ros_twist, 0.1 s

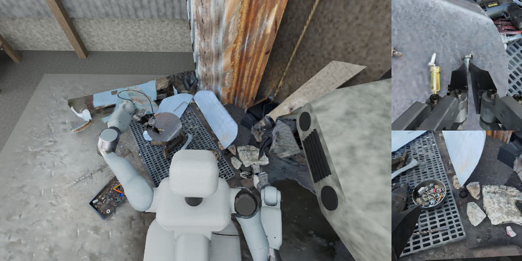R 300 -338 358, 78 20 -58, 25 -97 0, 101. L 557 268 331, -13 -57 -81, -98 22 1, 6. Camera -199 -7 1617, 52 0 -86, 1 -100 0

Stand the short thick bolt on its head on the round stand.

right_twist: {linear: {x: 0.000, y: 0.000, z: 0.000}, angular: {x: 0.00, y: 0.00, z: 0.00}}
right_gripper: {position: 0.101}
left_twist: {linear: {x: 0.062, y: 0.003, z: 0.047}, angular: {x: 0.93, y: -0.37, z: -1.10}}
left_gripper: {position: 0.000}
